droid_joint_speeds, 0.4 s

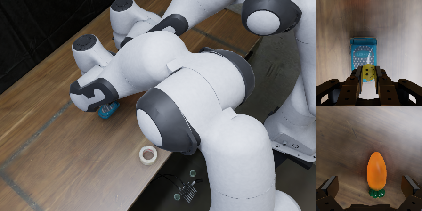R joints 20 32 -6 -107 3 139 123, 620 -95 91, 1 -2 -100, -42 91 -2, 85. L joints -25 28 10 -112 -12 142 38, 600 76 95, 2 -6 -100, -100 0 -2, 16. Camera 110 414 986, 31 -42 -86, -81 -59 0

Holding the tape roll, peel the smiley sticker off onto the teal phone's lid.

[-0.03, 0.04, 0.00, 0.06, 0.03, -0.02, 0.03, 0.00, -0.03, 0.09, 0.01, 0.05, 0.02, 0.03, -0.05, 1.00]
